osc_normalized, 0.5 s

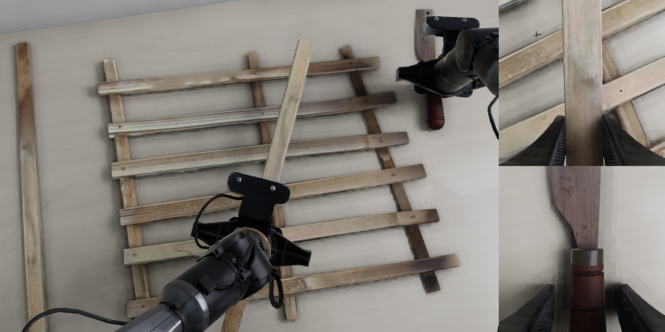R 480 -405 13, 25 -7 -97, -27 -96 0, 46. L 258 -32 84, 33 -16 -93, -44 -90 -1, 26. Camera 83 12 873, 34 -7 -94, -19 -98 0

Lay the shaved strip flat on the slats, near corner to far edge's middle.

[-0.054, 0.177, 0.415, 0.000, -0.006, -0.045, -0.02, 0.000, 0.000, 0.000, 0.000, 0.000, 0.000, 1.00]
